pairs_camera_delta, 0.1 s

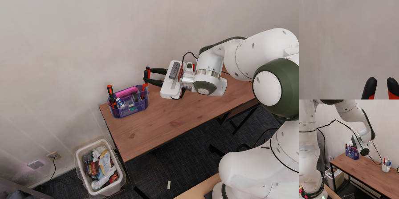R -8 -114 966, -95 -20 23, 29 -79 54, 48. Camera 1031, 0 -53 -85

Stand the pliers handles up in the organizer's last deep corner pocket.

position x=-4 y=+6 z=+11 rotation rx=+1.3 ry=-1.1 rz=-0.4 grip=-43
